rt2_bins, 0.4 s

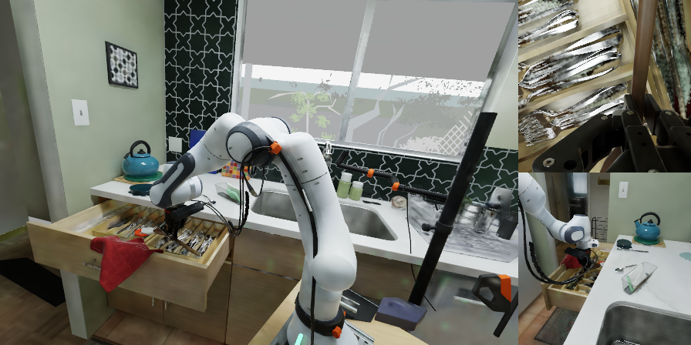R 626 79 -80, 4 -1 -100, -8 100 -1, 15. Camera -120 500 484, 58 -77 -27, -77 -62 11

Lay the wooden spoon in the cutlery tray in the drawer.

0 128 128 111 129 128 130 255
